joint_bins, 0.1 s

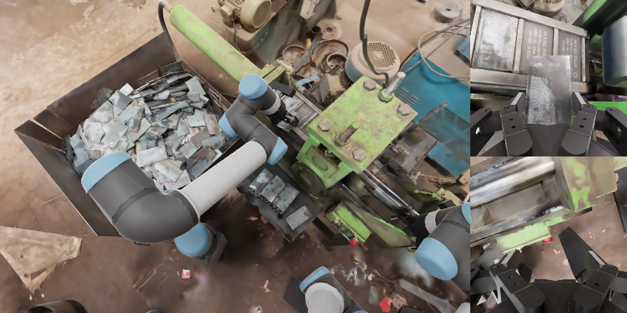R joints -204 -116 117 -90 -90 17, 328 -303 304, -3 0 -100, -65 -76 2, 85. L joints -198 -92 113 -137 -109 -11, 537 186 300, 30 -44 -85, -26 -89 37, 59. Camera 22 142 1153, 32 17 -93, 46 -89 -1

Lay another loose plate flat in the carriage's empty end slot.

128 128 128 128 128 128 255 125 134 125 124 129 125 147
